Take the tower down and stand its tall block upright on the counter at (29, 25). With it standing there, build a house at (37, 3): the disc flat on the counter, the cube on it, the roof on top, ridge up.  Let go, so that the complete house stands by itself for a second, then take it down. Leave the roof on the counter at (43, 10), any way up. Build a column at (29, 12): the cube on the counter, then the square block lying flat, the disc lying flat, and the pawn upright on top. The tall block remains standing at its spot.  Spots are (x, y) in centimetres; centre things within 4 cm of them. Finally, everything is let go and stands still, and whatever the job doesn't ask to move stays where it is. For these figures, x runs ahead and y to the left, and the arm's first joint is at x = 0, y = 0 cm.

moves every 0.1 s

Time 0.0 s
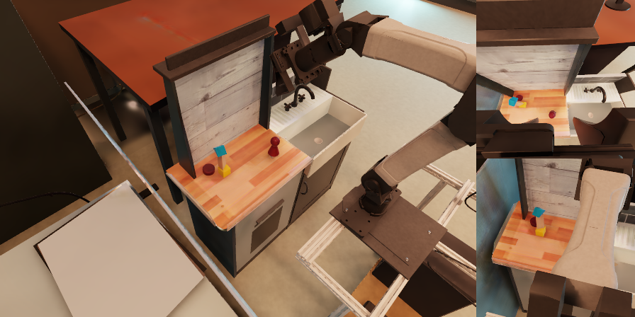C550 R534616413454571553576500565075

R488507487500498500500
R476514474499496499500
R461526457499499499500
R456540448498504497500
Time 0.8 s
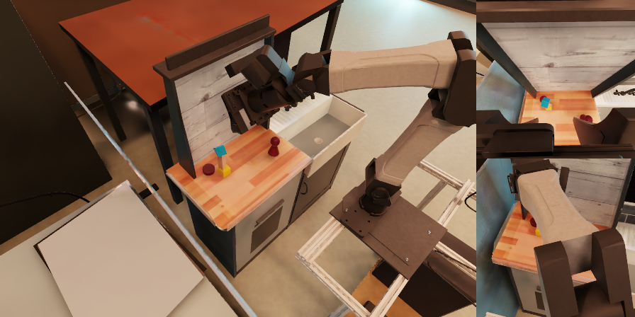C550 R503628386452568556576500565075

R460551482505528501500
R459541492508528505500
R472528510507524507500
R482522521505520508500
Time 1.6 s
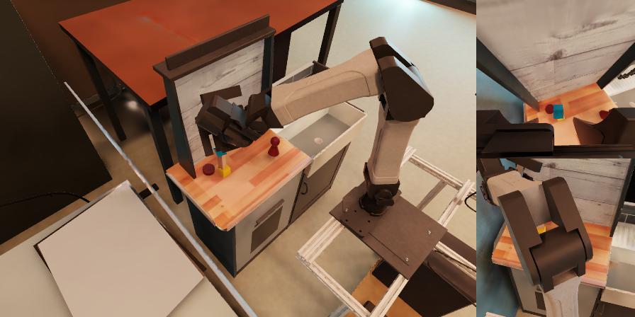C550 R488642385466561572591503541075

R502511504500503498500
R503511503500502497500
R503510503500502497500
R502507502
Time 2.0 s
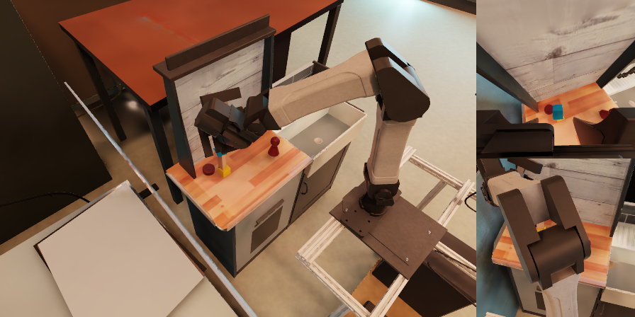C550 R488644386468561573592502539075

R502504501
R501502501
hold
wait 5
R501508505499500499500
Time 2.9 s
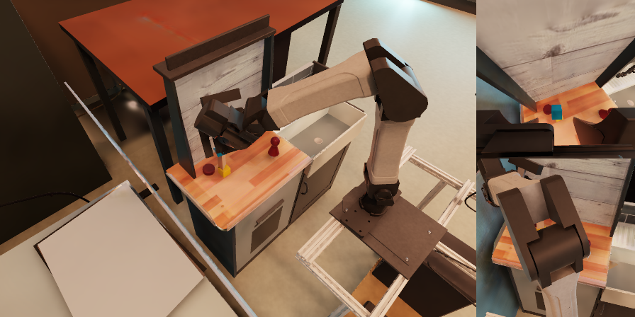C550 R489644386469561573592501539075

R502516510499501497500
R500523514498500497500
R498527513497498497500
R496523508497496498500
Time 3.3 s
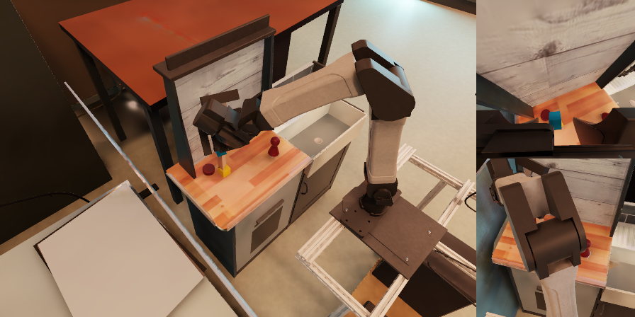C550 R487649392471561574594501535075

R496521503497494498500
R499517498497494497500
R503514496497495496500
R505513495497496496500
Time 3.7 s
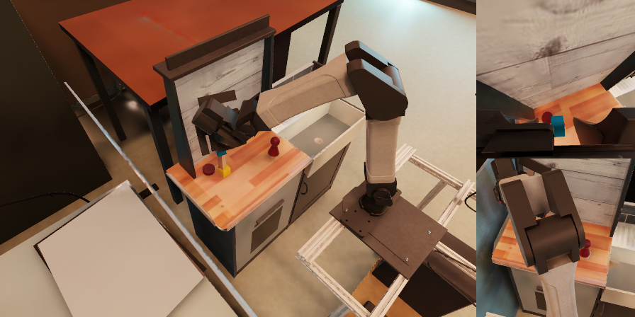C550 R485651393469562572593503537075

R505511495498497497500
R505511495498497497500
R506511495498497497500
R506510496499497497500
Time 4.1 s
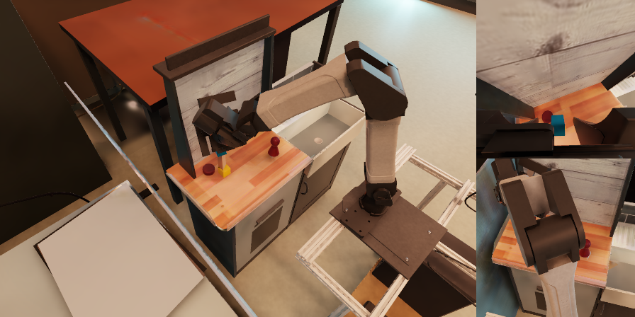C550 R485652393469563571592502538075

R505508497499498497500
R503504498
R501501499
hold
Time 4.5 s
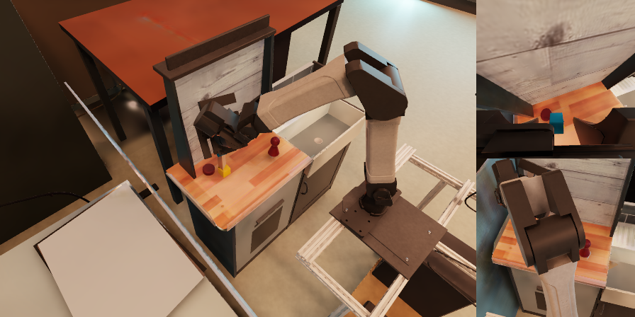C550 R486654392469564570592501540075

hold
hold
R501501500500500500460
R501500500500500500460
R500500500500500500460
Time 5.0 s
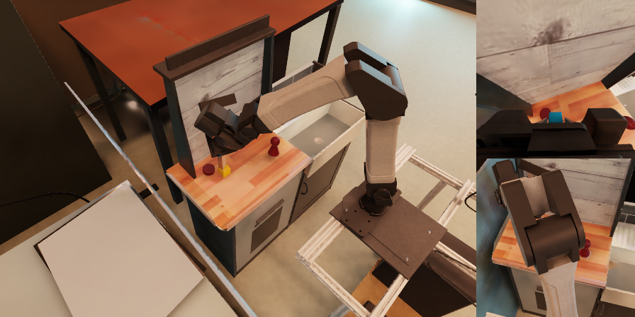C550 R487654392469564570592500540032

R499499500500500501462
R499498500500500501474
R499499500500500501475
R499499500500500501475
R499499500500500501475
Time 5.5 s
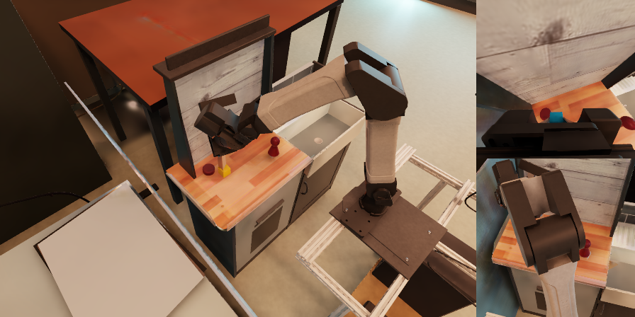C550 R487654392469564570592501540025

R494483499501500504490
R489468498501499507490
R502465493501498505490
R514462490501497503490
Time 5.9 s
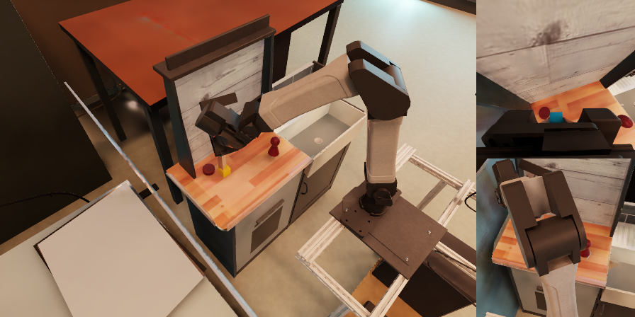C550 R489652392469565570592500540025

R531462487501495503490
R547471484501493502490
R553493491500493498490
R550510499499493496490
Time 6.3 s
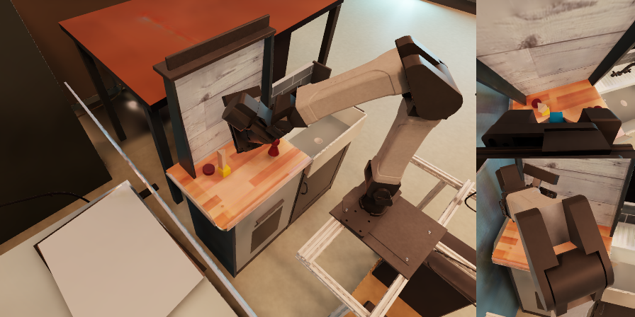C550 R504647388466565568589500545025

R539535511498491495490
R534553519497491493490
R521563518497487492490
R510569514497483492490
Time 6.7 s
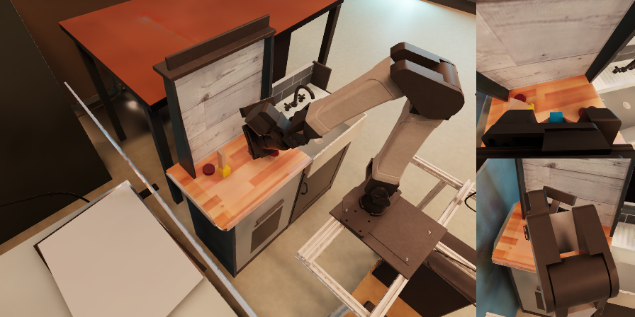C550 R512663396462565565586500550025

R500563506498482494490
R496553500498482495490
R488530498500486500490
R483514501502489504490
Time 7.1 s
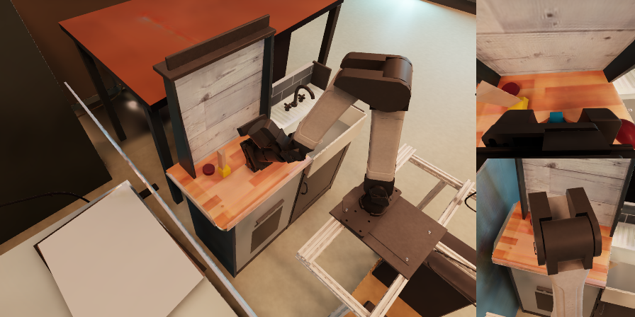C550 R511679397454567559579499562025

R488504501502494504490
R496503500501497501490
R501503500
hold
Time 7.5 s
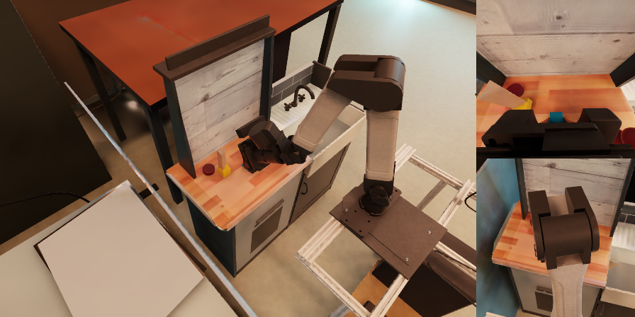C550 R508679397449564558575501566025

hold
hold
hold
hold
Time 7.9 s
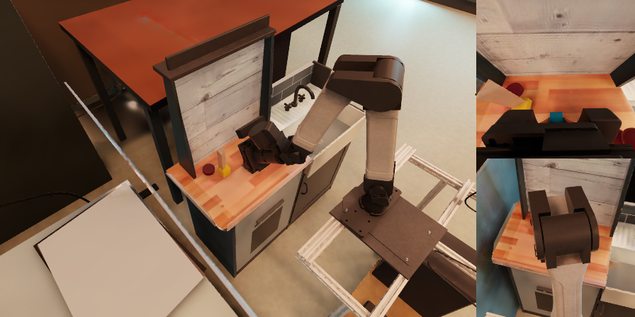C550 R508680398449564558575500566025

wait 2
R499500500500500500529
R499500500500500500529
R499499500500500500527
R498499500500500500506
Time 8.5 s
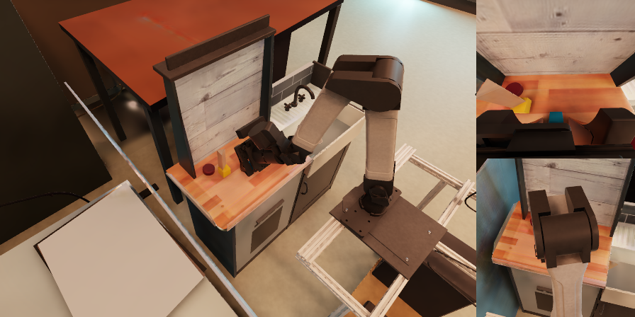C550 R508680398449564558575500566055

R494480494502498504500
R491462488503497508500
R490445484503497508500
R489436482502497508500
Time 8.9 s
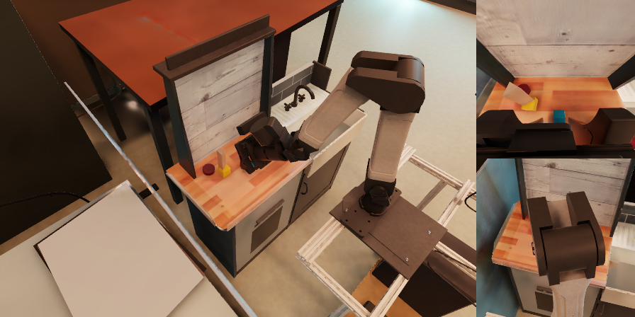C550 R509672394447563556573501569054

R479432483499499505507
R463425487498500505507
R450423490497501506505
R451427490496502505500
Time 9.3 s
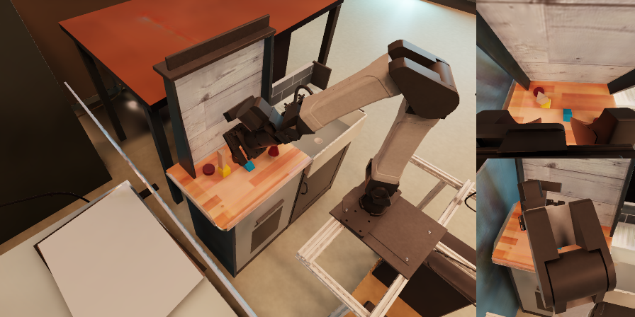C550 R503658389449570551570499571062

R464448491496504501500
R472468493496504499500
R481499501497504498500
R487517507498504498500
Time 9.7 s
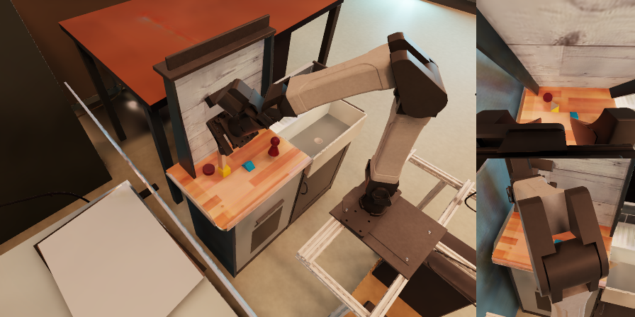C550 R494648387453574548571500570062

R492514507500504499500
R493502505500503501500
R493492504501503504500
R492489504501503505500
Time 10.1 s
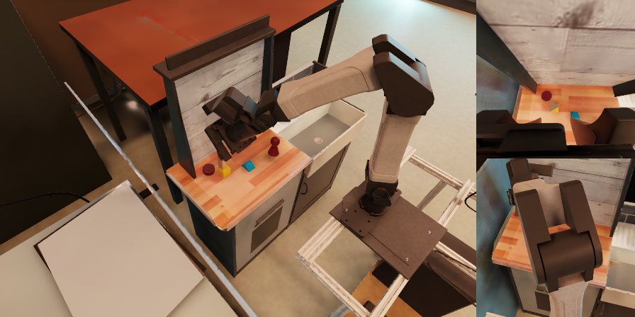C550 R494653387456576547572498570062

R493490504501503504500
R494490504501503504500
R494490504501502503500
R495492503501502503500
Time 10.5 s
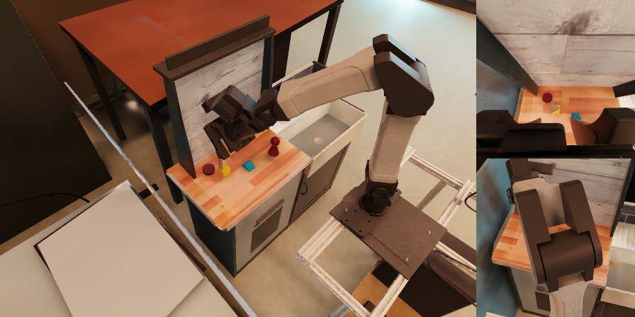C550 R493652388455575548573500569062

R497494502
R500497501
R500498501
R500498500
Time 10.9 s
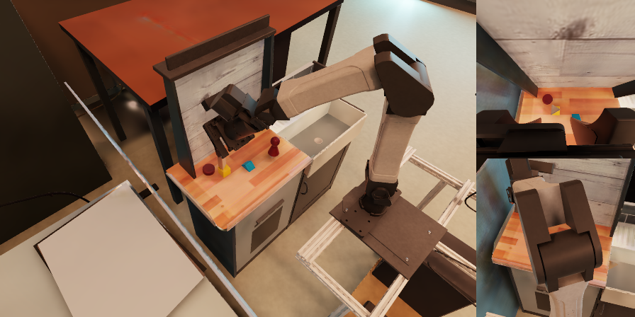C550 R492651388455575549573500568062

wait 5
R499509503500500499500
R499520506500501498500
R497530509500501497500
R498542509500501494500
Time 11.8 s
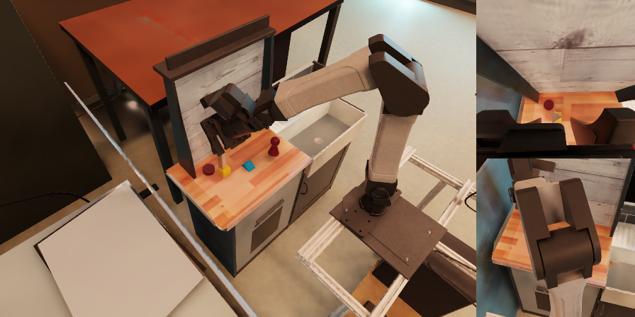C550 R488652391452571551575503567062

R498542508500500494500
R497535507500500496500
R501525504500499497500
R506520501500499495500
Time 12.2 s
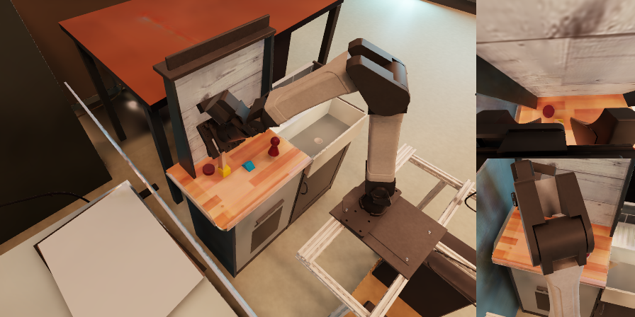C550 R485657394451570552575504565062

R509519498499499494500
R509520497499498493500
R509520497499498493500
R509520497499498493500
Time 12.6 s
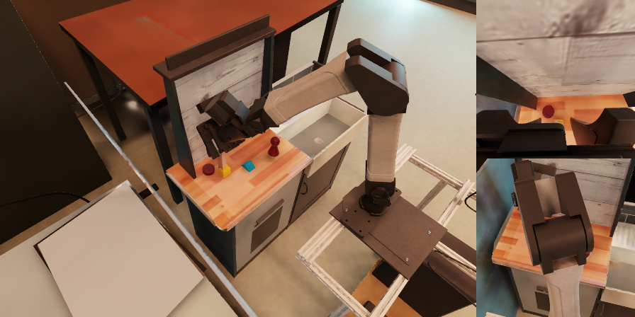C550 R485658394451570552575503566062

R509517497499499494500
R508512497499499496500
R507508498
R505507498
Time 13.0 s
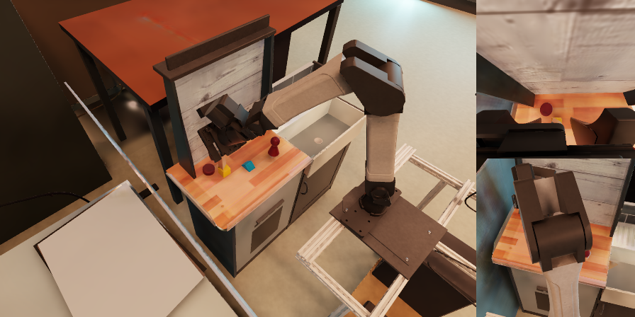C550 R487661393453572551575501566062

R503504499
R502503499
R501502499
hold
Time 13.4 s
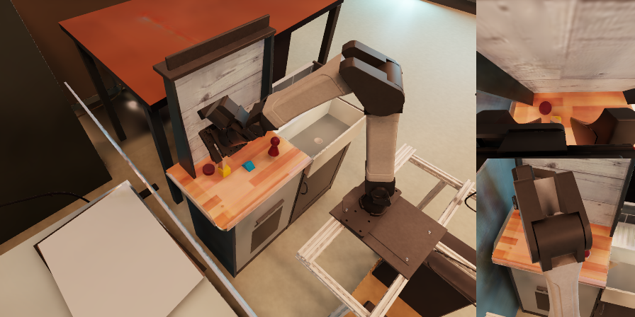C550 R487662393454573551575500566062

hold
hold
R499500500500500500460
R499500499500500500460
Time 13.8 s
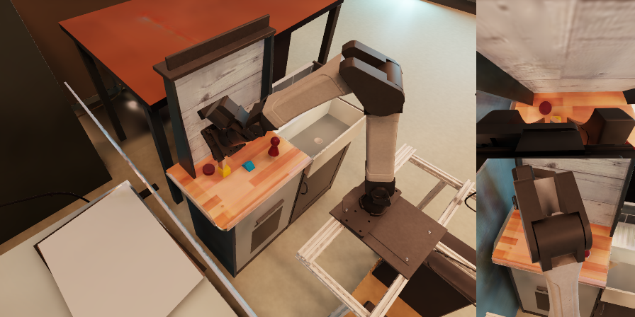C550 R487662393454573551575500566037

R499500500500500500460
R499499500500500500474
R499499500500500500480
R499499500500500500481
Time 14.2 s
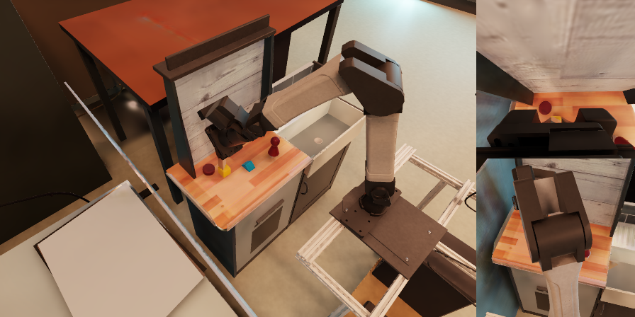C550 R487662393454573551575500566020

R499499500500500501481
R491479498501499505490
R483460496503498509490
R490459483502495506490
R497458473501492504490
R500466453501486504490
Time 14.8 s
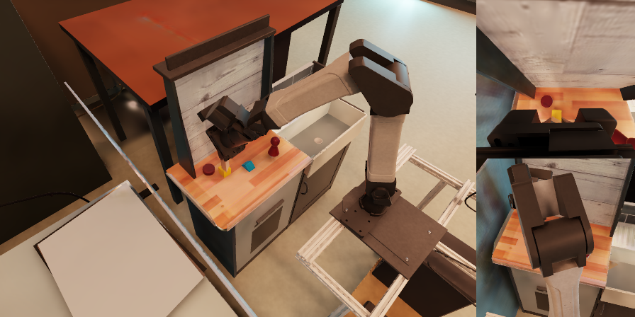C550 R489658388455575548572498570020

R503478440501482504490
R510501431500480501490
R514518432500480499490
R511526450500484499490
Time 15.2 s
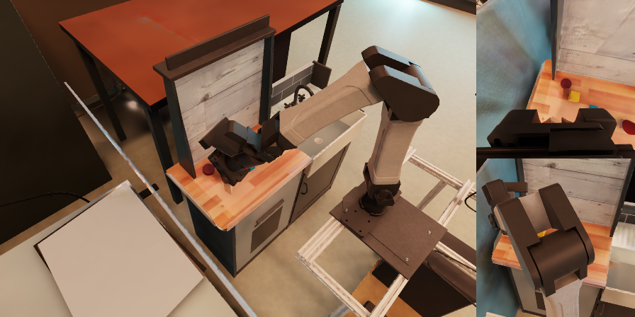C550 R493663367448576538556497583020

R507527467500487501490
R495517484500492505490
R492514492500495505490
R495508493500496503490
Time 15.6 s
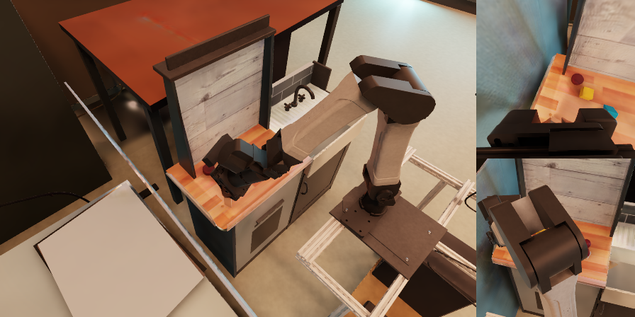C550 R492669362441574534550500587020

R497503494500497502490
R499500495
R499499495
R499499495
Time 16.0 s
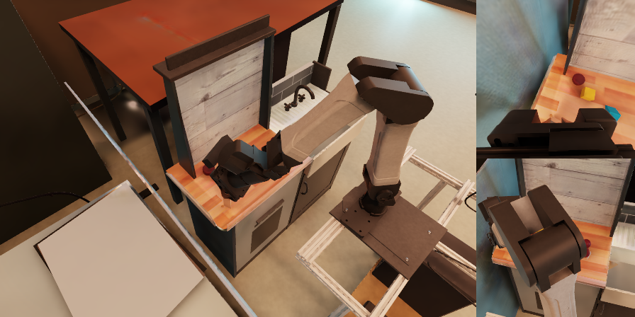C550 R492669362441573533549500587020

R499499495
R499499495
R500499497
R499498499
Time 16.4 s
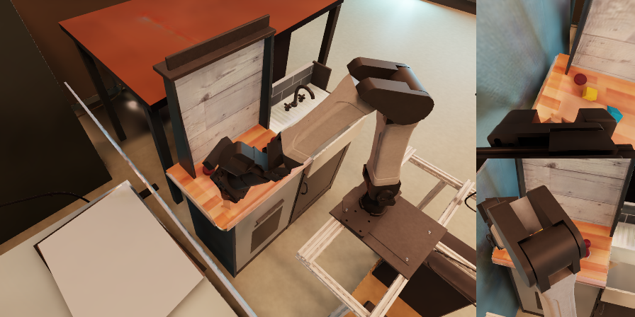C550 R492669361440573532548500588020

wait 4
R500499500500500500538
R500499500500500500538
R500499500500500500533
R499498500500500500511
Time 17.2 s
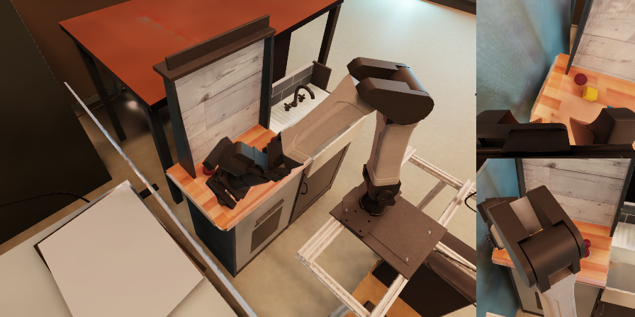C550 R492669361440573532547500588058

R498478496500500505500
R496457492500499510500
R509438491500500510500
R521431493500501508500
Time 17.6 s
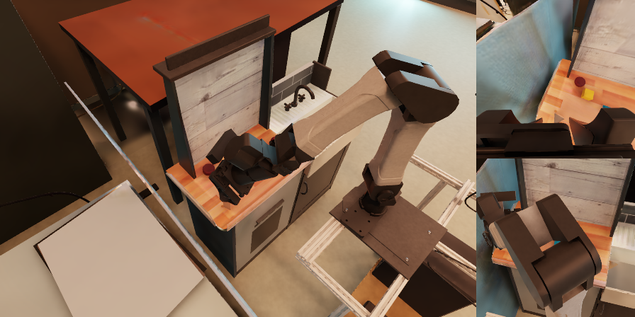C550 R494658358436571530545502589057

R540442514500505504505
R550454533501509502505
R558472552501511499506
R560485562501509497500
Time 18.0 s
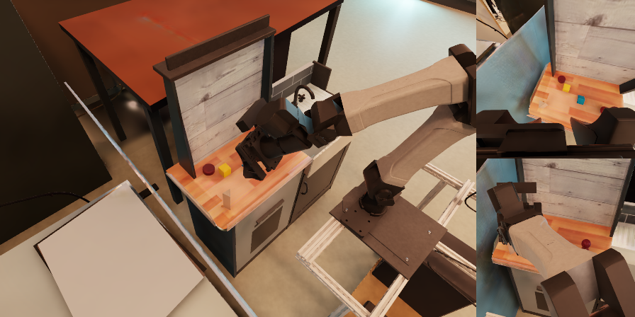C550 R509643365437570535551503586062

R558497564501505496505
R556504562501501495500
R550512558499497494500
R547517555498493494500
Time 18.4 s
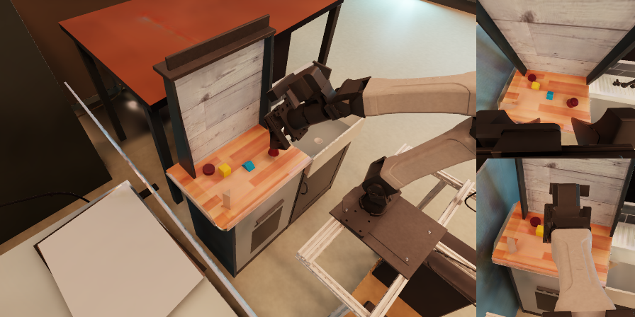C550 R531643392446572543563500578067

R535524546497489495500
R525531538497485496500
R500530524499482499500
R483525514502481502500
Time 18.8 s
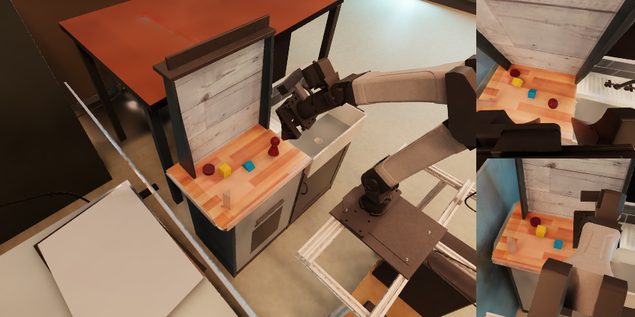C550 R538651407445574538556499583067

R483515504502486503500
R493510498500492501500
R499506497499496499500
R499504499
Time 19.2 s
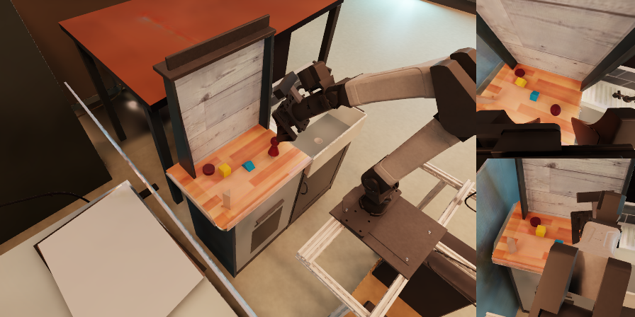C550 R535653407440573534548499588067

R500504500
R500504500
R500503501
hold
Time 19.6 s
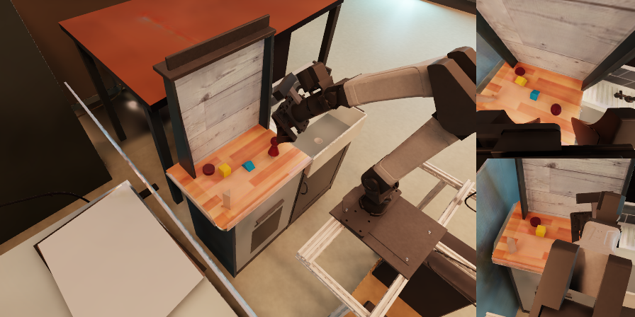C550 R535655407440573533548499588067

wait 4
R500498501
R500498501
R500498501
hold
R498509500499500500500
R496519499498500499500
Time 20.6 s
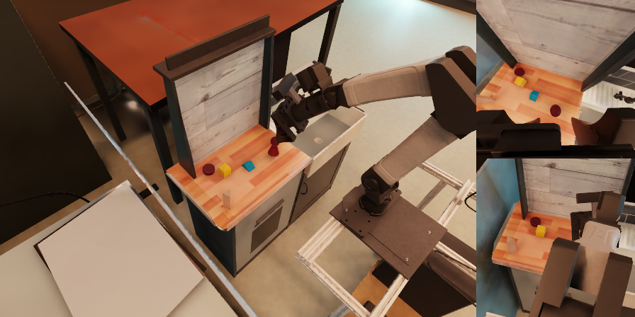C550 R534655408440573533547499588067

R493529499497500498500
R493535497495500497500
R493529500497501498500
R493520504500502500500
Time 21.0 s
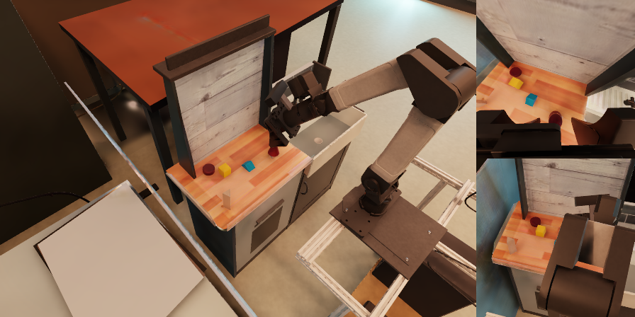C550 R529662410439572532545499589067

R497512501
R502510497498503499500
R505509495497503498500
R505509495497503498500
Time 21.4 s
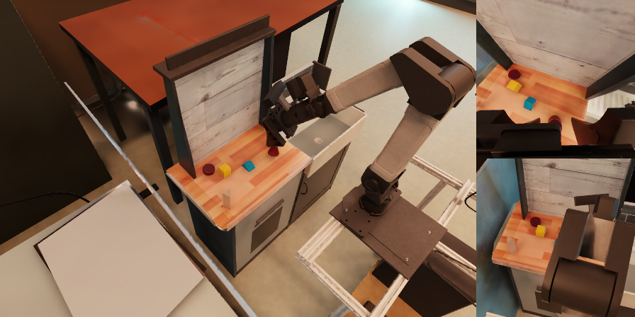C550 R528663411438571533545498589067

R505508495498503498500
R505508495498503498500
R505507496498502498500
R503504499
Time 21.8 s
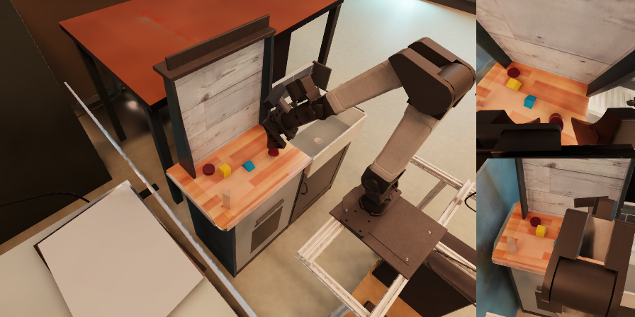C550 R529665410439572533547499588067

R502502500
hold
hold
hold
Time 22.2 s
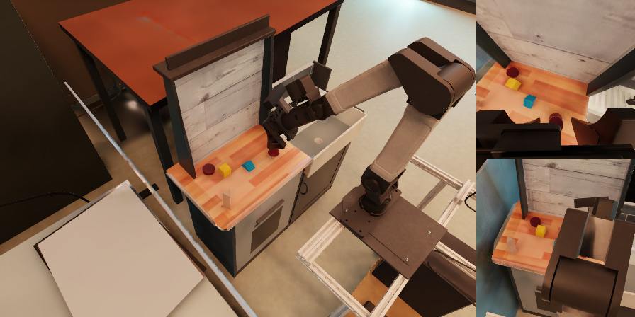C550 R529665410440573533547499588067

R501500500500500500460
R500500500500500500460
R500500500500500500460
R500500500500500500470
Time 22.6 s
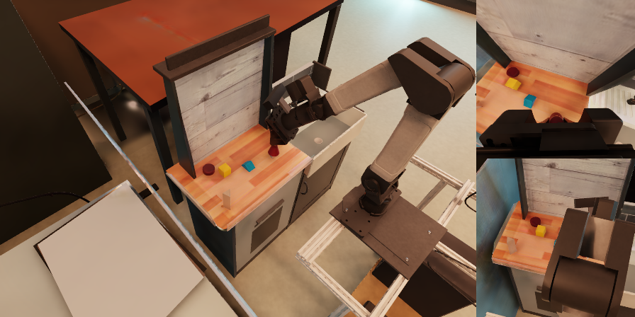C550 R529665410440573533548499588028

R500500500500500500473
R500500500500500500473
R500500500500500500473
R493477508505500504490
R486455517509500508490
R482453500507498506490
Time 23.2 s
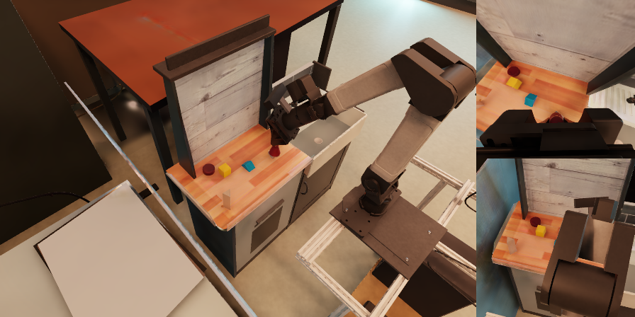C550 R530663409440573533547499588027

R476453486505496505490
R468466463502495503490
R463478449500495502490
R460487445500498502490
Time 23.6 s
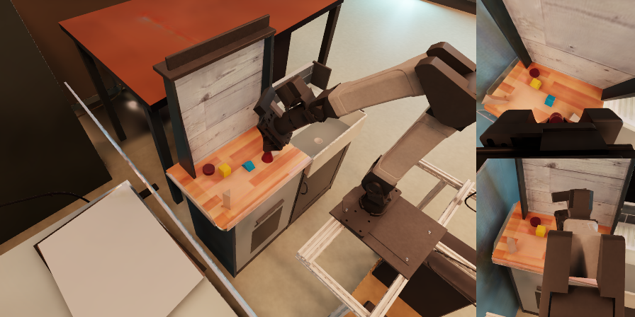C550 R520658394438574526538500593027

R462494445500502501490
R466503451500507501490
R468511456500509501490
R479522473500512500490
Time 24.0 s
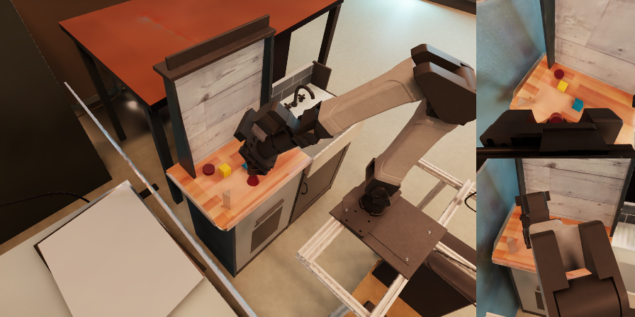C550 R509661375438575524535500594027

R488526486501514499490
R492519500501513502490
R492514505501511504490
R494505505501507505490
